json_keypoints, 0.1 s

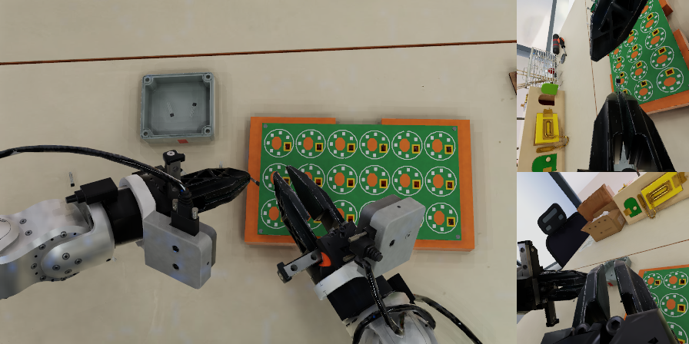R 309 12 119, 85 52 0, 50 -81 -32, 10. L 314 58 100, 38 -82 -43, -61 13 -78, 2. Camera 163 -12 690, 26 9 -96, 1 -100 -8
{"right": {"points": [206.4, -50.8, 118.6, 301.3, 24.0, 124.0, 316.3, -0.4, 114.4]}, "left": {"points": [268.6, 156.4, 152.1, 307.9, 59.8, 91.7, 321.1, 57.1, 108.6]}}

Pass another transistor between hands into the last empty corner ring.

{"right": {"points": [203.4, -48.6, 117.9, 297.5, 27.1, 122.7, 312.5, 3.2, 113.2]}, "left": {"points": [272.7, 151.8, 149.6, 314.3, 48.8, 103.2, 327.5, 49.3, 118.3]}}
